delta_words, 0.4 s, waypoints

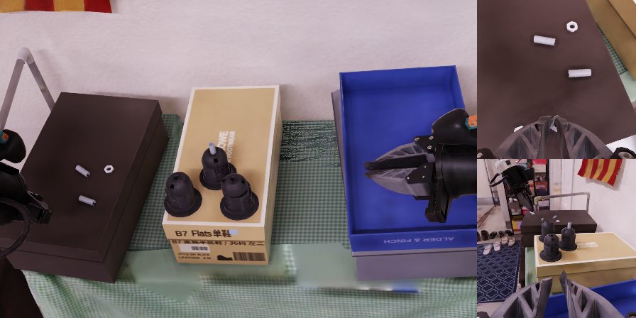R 65 744 551, -90 34 27, 29 1 96, 15. L -396 818 589, 22 91 36, 86 0 -51, 11. Camera 957, -11 78 62, 99 14 0

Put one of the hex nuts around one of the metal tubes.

R tipaway 0 open 1 L right 141 up 49 away 26 tipaway 10 tipright 6 close 11
